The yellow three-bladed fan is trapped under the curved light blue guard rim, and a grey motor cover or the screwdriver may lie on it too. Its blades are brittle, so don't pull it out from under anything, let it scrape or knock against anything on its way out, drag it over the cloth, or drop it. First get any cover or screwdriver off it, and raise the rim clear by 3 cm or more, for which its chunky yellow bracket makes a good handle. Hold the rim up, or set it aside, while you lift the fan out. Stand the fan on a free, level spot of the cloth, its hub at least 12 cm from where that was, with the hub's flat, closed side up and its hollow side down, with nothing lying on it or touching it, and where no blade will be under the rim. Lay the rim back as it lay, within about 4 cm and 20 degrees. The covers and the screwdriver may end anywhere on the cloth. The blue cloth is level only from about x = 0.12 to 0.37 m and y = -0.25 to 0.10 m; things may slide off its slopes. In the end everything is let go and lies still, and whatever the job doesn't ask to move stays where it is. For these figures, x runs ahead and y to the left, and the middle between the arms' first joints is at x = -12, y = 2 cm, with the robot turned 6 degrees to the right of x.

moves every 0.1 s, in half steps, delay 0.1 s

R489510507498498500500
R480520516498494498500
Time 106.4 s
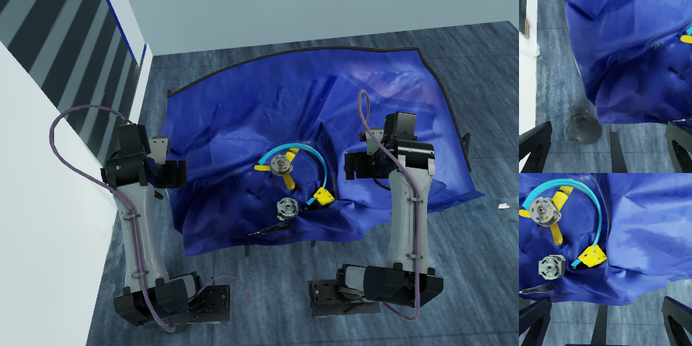C559 R571672358495589545600502506090 L437671350499588547600499504090

R465538529494490497500
R452552540492488497500
R454552544492490497500
R453552546494490497500
R453550548496490498500
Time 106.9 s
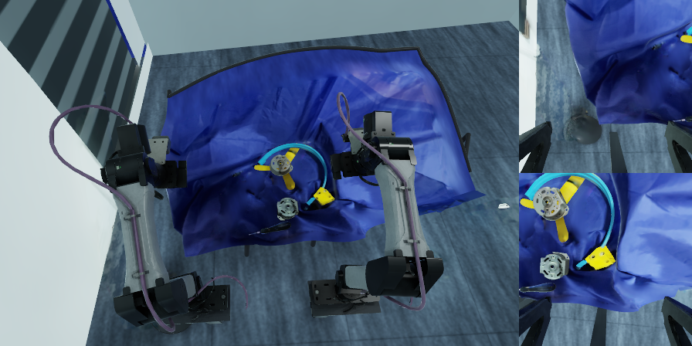C559 R563681363493592540599501515090 L437671350499588547600499504090

R449552549496490498500
R462538539498494498500
R462540539498494498500
R460542540498492496500
R448554545494488495500
